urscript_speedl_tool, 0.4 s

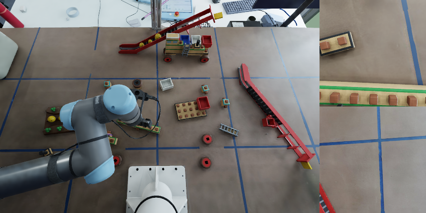R 802 486 271, -10 100 0, 100 10 -1, 88. L -101 629 127, 0 100 0, 97 0 -25, 85. Camera 699, 1 95 32, 100 -1 0

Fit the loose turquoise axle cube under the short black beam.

speedl(in_tool([0.000, 0.000, 0.000, 0.00, 0.00, 0.00]), a=5) # right
rq_move(0) # right
speedl(in_tool([-0.001, 0.000, 0.035, 0.00, 0.00, 0.00]), a=5) # left
rq_move(11) # left
